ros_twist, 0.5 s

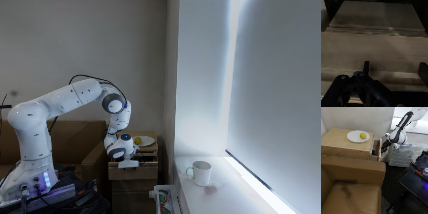R 573 38 89, 33 28 -90, -68 73 -2, 77. Camera -200 -848 732, 79 60 -13, 61 -79 2

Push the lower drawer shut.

twist: {linear: {x: 0.063, y: 0.056, z: -0.001}, angular: {x: 0.04, y: -0.04, z: 0.00}}
gripper: {position: 0.076}
